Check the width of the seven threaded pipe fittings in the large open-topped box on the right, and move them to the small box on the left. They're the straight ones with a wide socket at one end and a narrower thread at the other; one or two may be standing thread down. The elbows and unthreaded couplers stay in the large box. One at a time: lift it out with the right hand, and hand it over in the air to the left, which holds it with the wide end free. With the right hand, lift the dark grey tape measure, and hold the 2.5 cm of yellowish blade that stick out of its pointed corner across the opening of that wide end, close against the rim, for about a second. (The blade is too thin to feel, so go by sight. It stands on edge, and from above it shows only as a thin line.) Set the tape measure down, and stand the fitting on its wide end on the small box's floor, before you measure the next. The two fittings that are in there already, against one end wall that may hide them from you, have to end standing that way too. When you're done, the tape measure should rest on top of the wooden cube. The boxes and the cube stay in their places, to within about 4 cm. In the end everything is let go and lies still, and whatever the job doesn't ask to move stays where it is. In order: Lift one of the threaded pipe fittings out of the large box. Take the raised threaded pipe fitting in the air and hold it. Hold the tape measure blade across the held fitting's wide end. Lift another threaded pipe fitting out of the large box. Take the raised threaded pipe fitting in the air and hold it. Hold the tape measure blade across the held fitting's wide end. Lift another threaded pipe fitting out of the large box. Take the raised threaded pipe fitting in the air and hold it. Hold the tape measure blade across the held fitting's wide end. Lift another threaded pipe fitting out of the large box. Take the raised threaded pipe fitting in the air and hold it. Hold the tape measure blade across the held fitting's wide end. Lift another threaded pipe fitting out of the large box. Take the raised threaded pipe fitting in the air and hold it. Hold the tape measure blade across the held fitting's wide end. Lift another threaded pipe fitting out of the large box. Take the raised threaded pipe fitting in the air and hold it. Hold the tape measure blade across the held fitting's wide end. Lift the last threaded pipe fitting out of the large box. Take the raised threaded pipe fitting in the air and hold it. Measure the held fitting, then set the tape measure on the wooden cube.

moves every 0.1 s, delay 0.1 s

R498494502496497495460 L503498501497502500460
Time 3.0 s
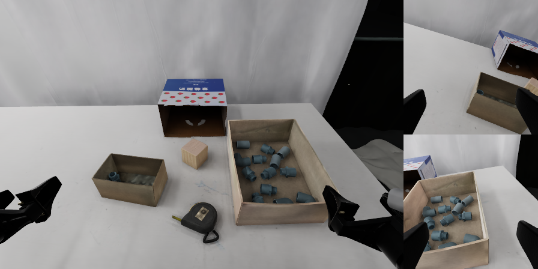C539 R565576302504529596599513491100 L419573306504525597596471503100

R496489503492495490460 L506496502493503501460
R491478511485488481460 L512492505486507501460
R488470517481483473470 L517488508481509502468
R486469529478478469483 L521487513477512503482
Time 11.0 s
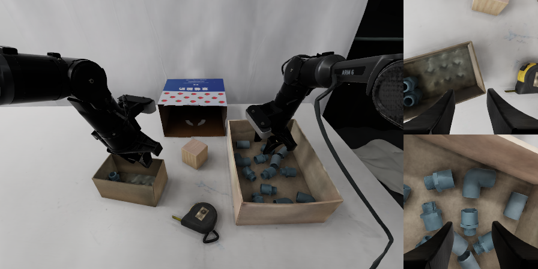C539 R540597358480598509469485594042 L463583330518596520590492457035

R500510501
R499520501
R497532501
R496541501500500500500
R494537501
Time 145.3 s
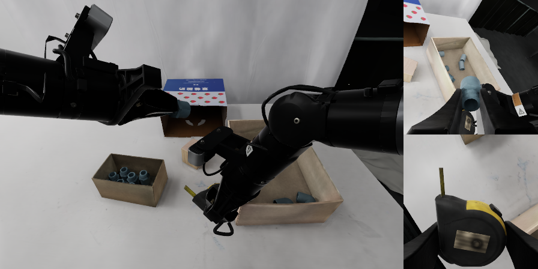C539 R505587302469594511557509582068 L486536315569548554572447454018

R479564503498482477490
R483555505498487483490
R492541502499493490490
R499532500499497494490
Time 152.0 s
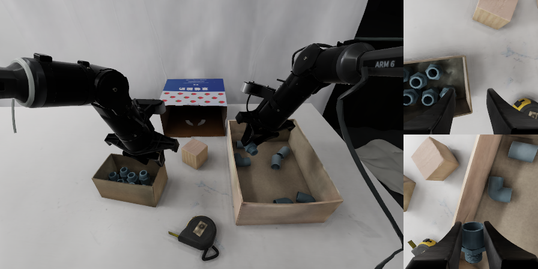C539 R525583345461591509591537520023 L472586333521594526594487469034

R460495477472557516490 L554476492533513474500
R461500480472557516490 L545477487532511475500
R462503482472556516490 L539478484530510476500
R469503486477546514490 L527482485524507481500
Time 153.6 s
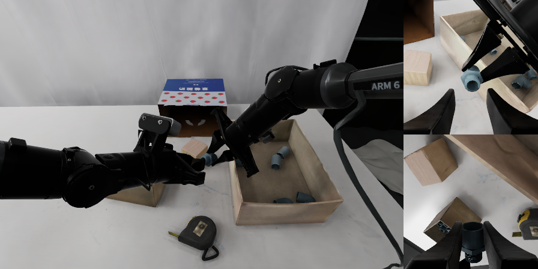C539 R502584333447584511544539419023 L495578326562552559576477440034

hold
hold
L506506503501499500500
L512512507
L515516511
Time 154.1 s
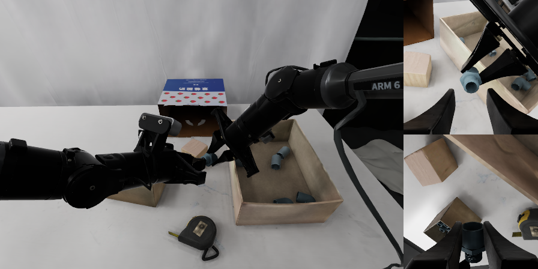C539 R502584333447584511544539419023 L496578326562551560576477440034

L517515514
L513508511
L508503507
L504501503
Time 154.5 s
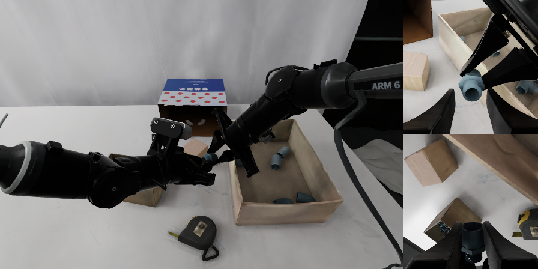C539 R502584333447584511544539419023 L499582329561551560577478440034

L504501502
L503502502
L503502502
L503501502500500499466
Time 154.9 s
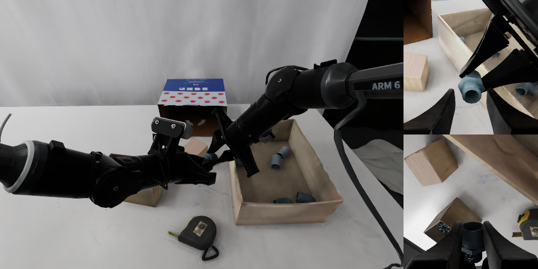C539 R502584333447584511544539419023 L499582329561551560577478440034

L502501501500500499466
L501500501500500500481
L500500501500500500483
L500500501500500500483
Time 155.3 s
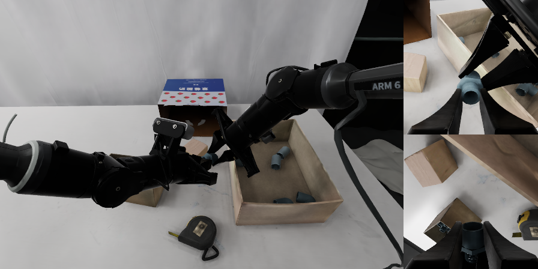C539 R503584333447584511544539419023 L500582330562551560577477440018

L500500501500500500483
R499500500500500500522
R499500500500500500522
R499500500500500500517
hold
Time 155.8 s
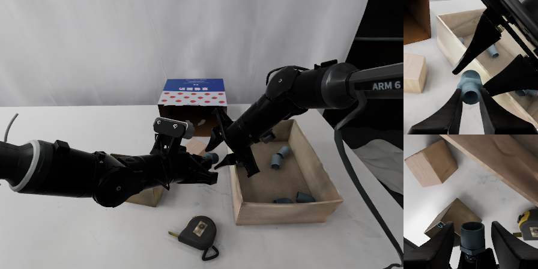C539 R503584333447584511543539419042 L500582330562551560577477440018

hold
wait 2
L492493492
L485487485
L480466477496499496490
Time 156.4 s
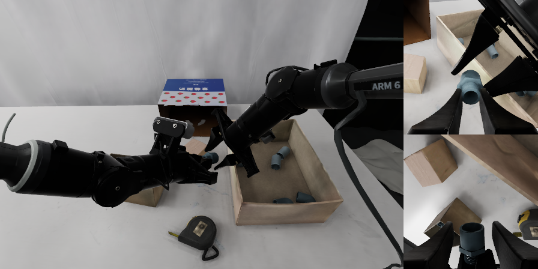C539 R502584333447584511543539419043 L500581329562550560577477440018

L478449472492499492490
L483434474488499489490
L487428479486499488490
R497502495502493497500 L483425482486497488490
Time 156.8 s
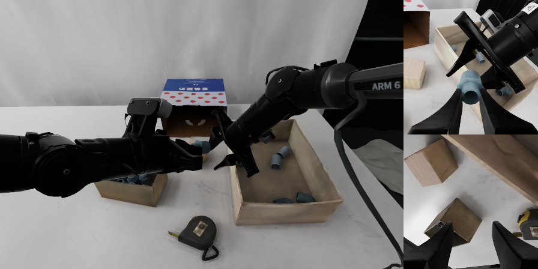C539 R502584333447584511543539419043 L495563322566548557574467442018

R494505490505485494500 L478427480486495489490
R491510479511468488540 L476444481489495492490
R488515471516455484540 L477459484492496495490
R488518465518445481538 L484479490495498498490
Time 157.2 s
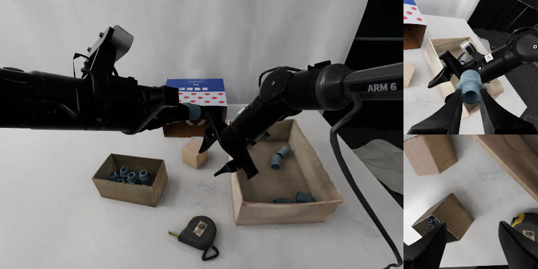C539 R500585330450586509560542432067 L489540317570546555571450451018

R490520463519440480519 L491491494497499500490
R494520463518438480507 L496497496
R496519465518437481500 L497498496
R498517468517437482500 L498497497
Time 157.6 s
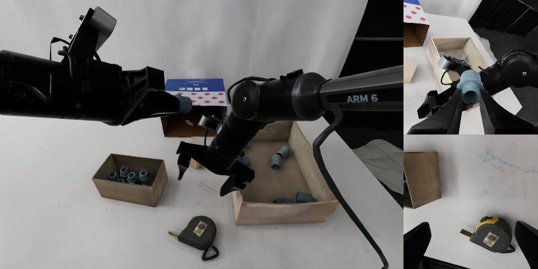C539 R496591317465594501594535494095 L487537316569548554572448454018

R500515470516436482500 L498497497
R501513473515436482500 L498497498
R502512475515436482500 L499498498
R503509481512447485500
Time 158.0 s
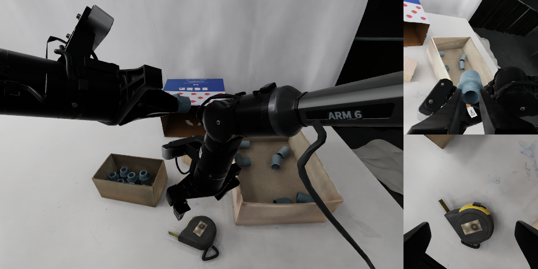C539 R495595307482598501577513563095 L486536315569548554572447455018

R504507486509457487500
R505505493505475491500
R505504498502487494500
R505503500500495496500
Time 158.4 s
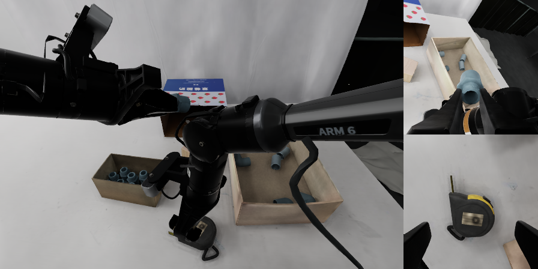C539 R495597303492600505544499590095 L486536315569548554572447454018

R504502500500497497500
R504502500500498497500
R504502500500498497500
R503502500
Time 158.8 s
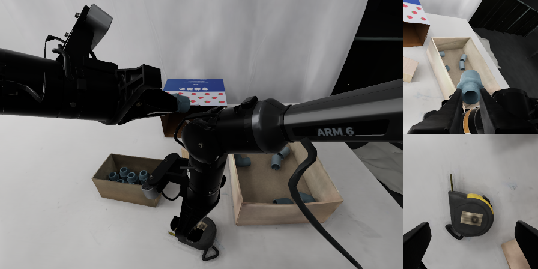C539 R495597303493600505542498591095 L486536315569548554572448454018

R502501500
hold
hold
hold
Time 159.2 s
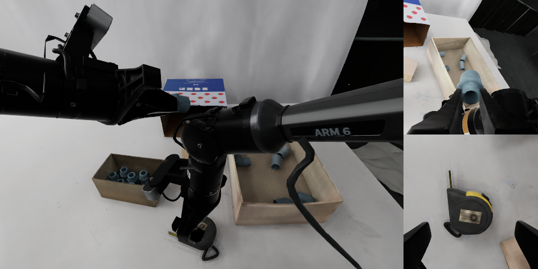C539 R496597303495600505541498591095 L486536315569548554572448454018

hold
R501509499
R501519499
R502532498
R501541499
R500537499
R499530500
